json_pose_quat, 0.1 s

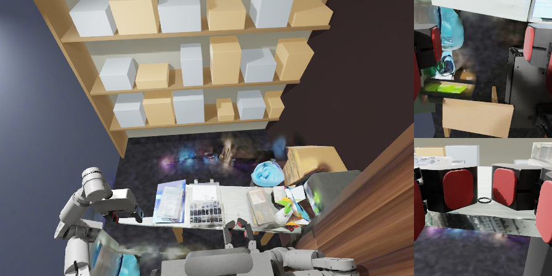R 374 -149 22, 100 5 -5, 5 -100 -1, 2. L 376 428 144, -1 0 -100, -4 -100 0, 106. Camera -47 22 1266, 65 -3 -76, -7 -100 -2
{"right": {"position": [0.374, -0.149, 0.022], "rotation": [0.020, -0.723, -0.013, -0.690], "gripper": 0.002}, "left": {"position": [0.376, 0.428, 0.144], "rotation": [0.001, -1.000, 0.020, 0.006], "gripper": 0.106}}

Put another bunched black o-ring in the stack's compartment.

{"right": {"position": [0.376, -0.151, 0.035], "rotation": [0.018, -0.712, -0.012, -0.701], "gripper": 0.001}}
